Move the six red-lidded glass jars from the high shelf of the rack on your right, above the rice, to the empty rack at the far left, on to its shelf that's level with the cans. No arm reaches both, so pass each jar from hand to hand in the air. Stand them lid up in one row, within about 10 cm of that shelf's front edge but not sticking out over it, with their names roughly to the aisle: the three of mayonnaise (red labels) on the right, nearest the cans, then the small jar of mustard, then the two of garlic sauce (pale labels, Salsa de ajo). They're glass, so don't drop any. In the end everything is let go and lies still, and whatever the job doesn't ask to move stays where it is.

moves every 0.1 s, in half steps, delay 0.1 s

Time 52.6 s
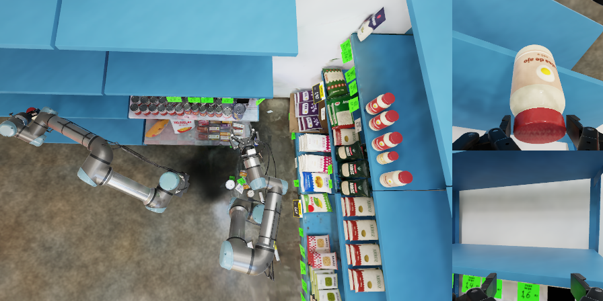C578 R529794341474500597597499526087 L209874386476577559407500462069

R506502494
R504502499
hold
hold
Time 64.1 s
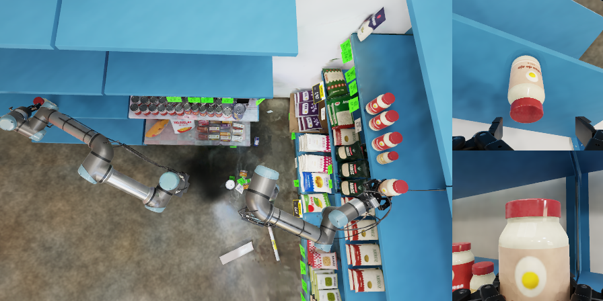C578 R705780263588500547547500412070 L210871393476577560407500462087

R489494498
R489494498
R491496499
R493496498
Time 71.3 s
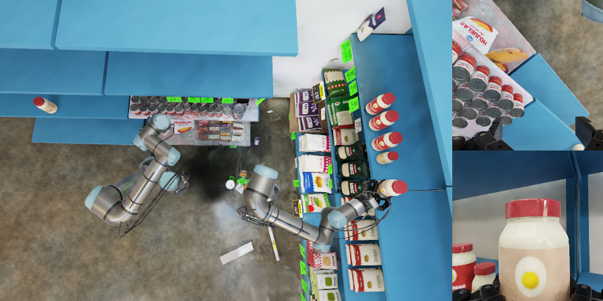C578 R704779262588500547547500412070 L399840359455585528437491423087

L532470499527508510500
L526474501524506506500
L520478503518506504500
L514484504514504504500
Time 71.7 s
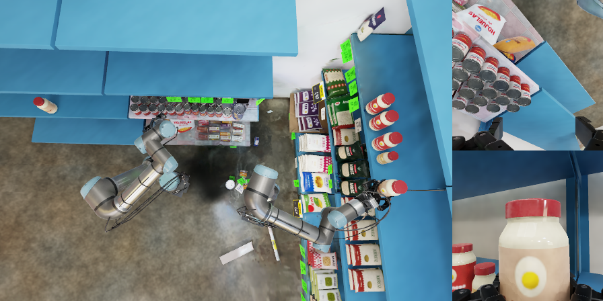C578 R704779262588500547547500412070 L404836359452579538435497424087

L509490501509504501500
L504494501
hold
hold
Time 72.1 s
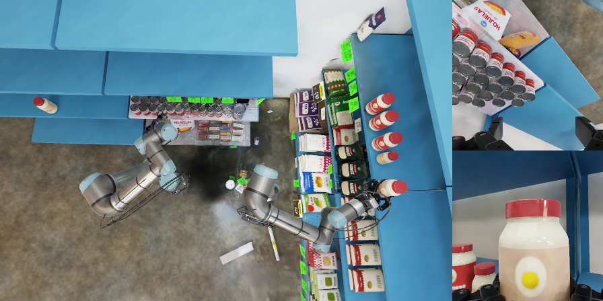C578 R704779262588500547547500412070 L405834359452577543433500425087

hold
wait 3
R497504510
R486512537500492500490
R467526582500484500490
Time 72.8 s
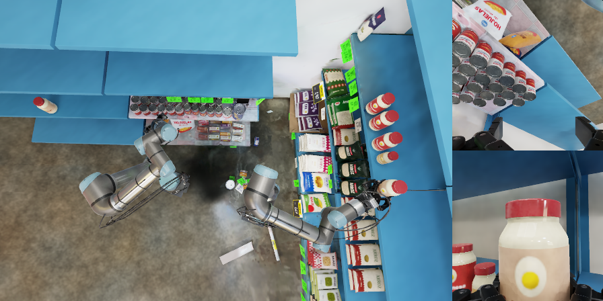C578 R703779263588500548548500412070 L405834359452577543433500426087

R441542633500472500490
R409560685500460500490
R370574731500448500490
R387562689500456500490
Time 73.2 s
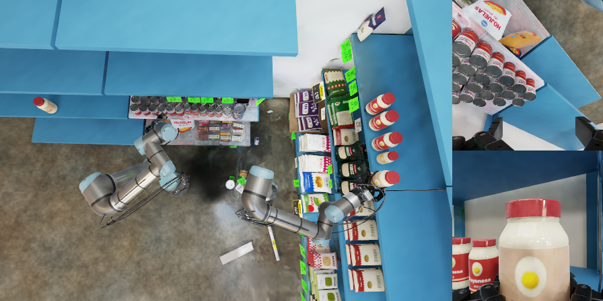C578 R696784280581500558558500419070 L405834359452577543433500426087

R351572712500448500490
R311582726500442500490
R340568682500452500490
R291580702500444500490
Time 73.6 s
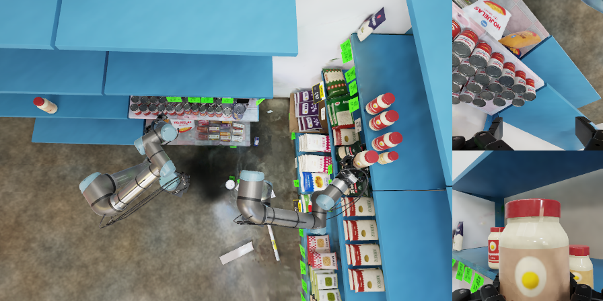C578 R680792303569500573573500431070 L405834359452577543433500426087

R339560644500458500490
R286574661500448500490
R332556619500460500490
R272572634500448500490
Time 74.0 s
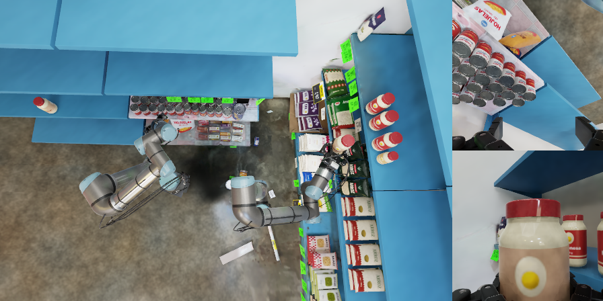C578 R655801326550500586586500450070 L405834359452577543433500426087

R320556598500460500490
R260572607500448500490
R313556577500460500490
R254570579500448500490
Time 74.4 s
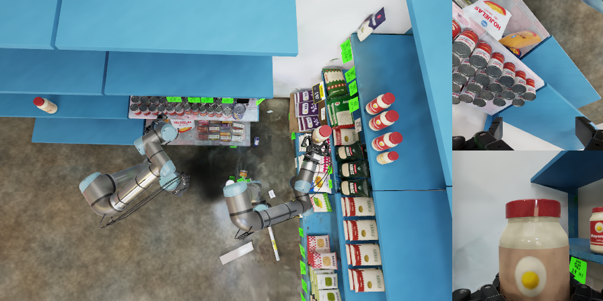C578 R634807338535500594594500465070 L405834359452577543433500426087

R309554555500460500490
R254566549500450500490
R215574534500442500490
R264562522500452500490
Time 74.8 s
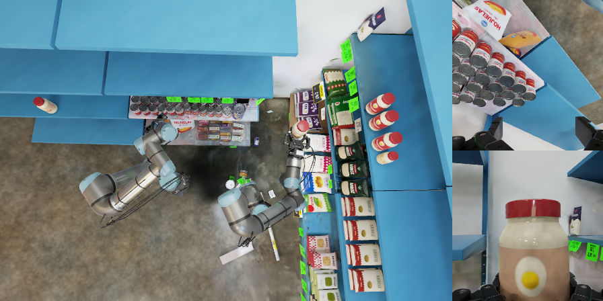C578 R608815346516500599599500484070 L405834359452577543433500426087

R240566503500448500490
R240568484500448500490
R294554482500458500490
R294554469500458500490
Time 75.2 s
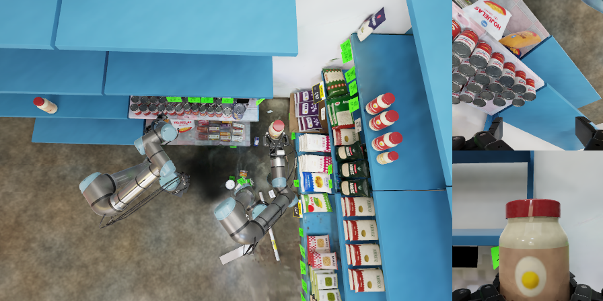C578 R576822348495500600600500505070 L405834359452577543433500426087

R312548461500462500490
R330544457500464500490
R365536461500472500490
R409524471500482500490
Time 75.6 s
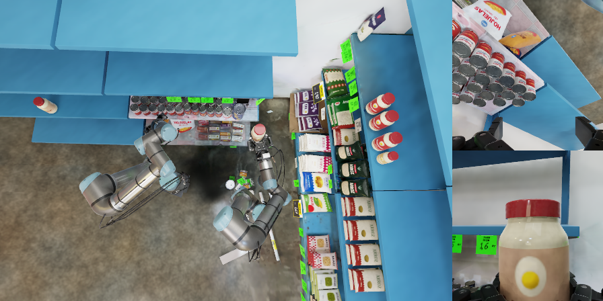C578 R553828344478500598598499522070 L405834359452577543433500426087

R446516481500488500490
R473508489
R488506496
R493504498
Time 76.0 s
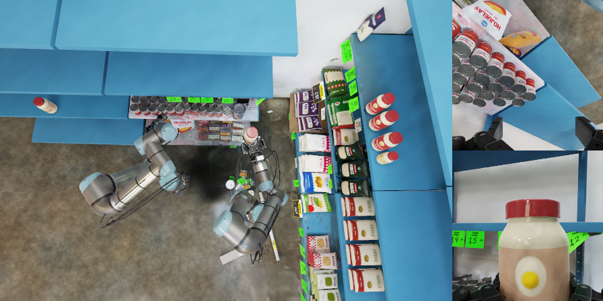C578 R545830341472500596596499528070 L405834359452577543433500426087

R496502499
hold
hold
hold
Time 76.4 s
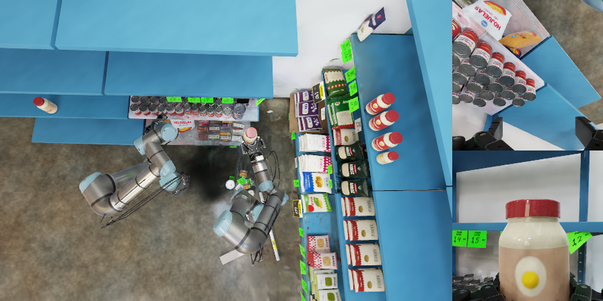C578 R544831341471500596596499529070 L405834359452577543433500426087

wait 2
R499498503
R489494512500496500490
R473488526500490500490
R451480547500482500490
R422478568500476500490
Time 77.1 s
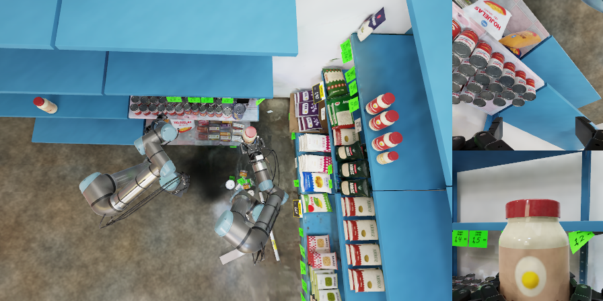C578 R542830343469500595595500531070 L405834359452577543433500426087

R391480588500468500490
R352488604500464500490
R311500614500458500490
R266518617502454499490
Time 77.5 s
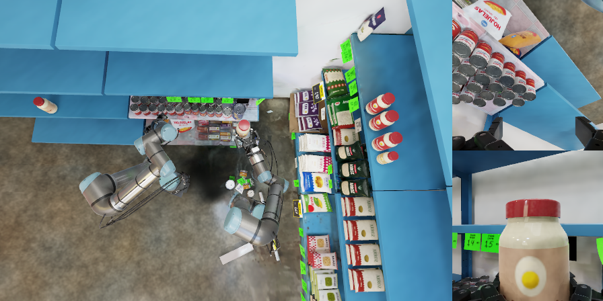C578 R531828352459500591591500541070 L405834359452577543433500426087

R306520588502464499490
R271538579502462499490
R236556562502460499490
R283548545500468500490
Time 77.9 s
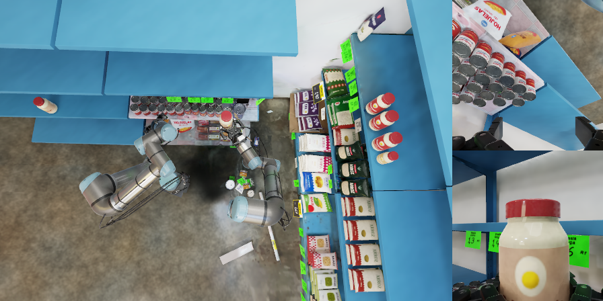C578 R503832365442500582582500558070 L405834359452577543433500426087

R241568529500466500490
R211586505500464500490
R265572496502472499490
R238586474502468499490
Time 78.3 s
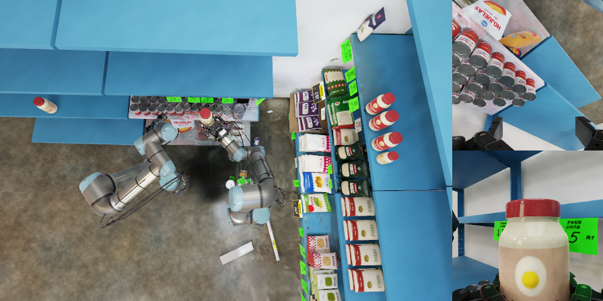C578 R476839368432501574574500568070 L405834359452577543433500426087

R308564475502478499490
R286578453502474499490
R275588436501474502490
R319570444501478502490
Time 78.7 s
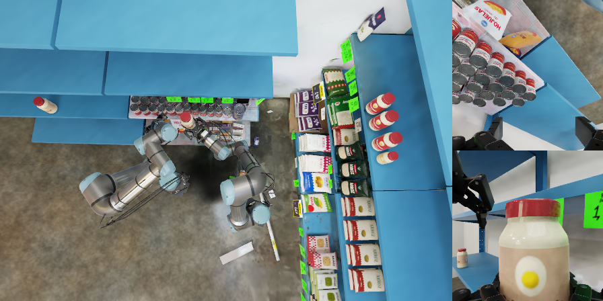C578 R448848365425501566566500575070 L405834359452577543433500426087

R319574433501480502490
R342566433501482502490
R373554441500486500490
R411538458500490500490
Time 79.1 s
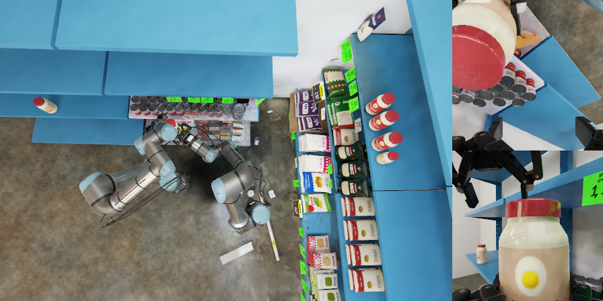C578 R426858358419500559559500581070 L405834359452577543433500426087

R446522475500494500490
R472510487
R487502494
R495498498
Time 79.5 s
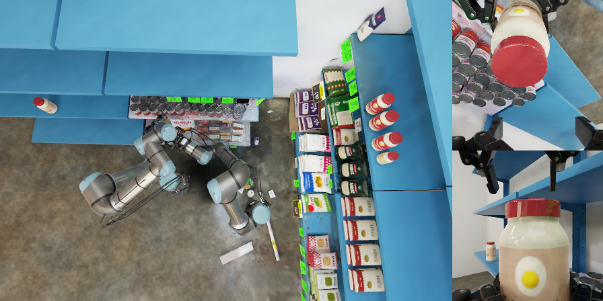C578 R418862354417501556556500583070 L405834359452577543433500426087

hold
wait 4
R491496505
R482492509
R470490511
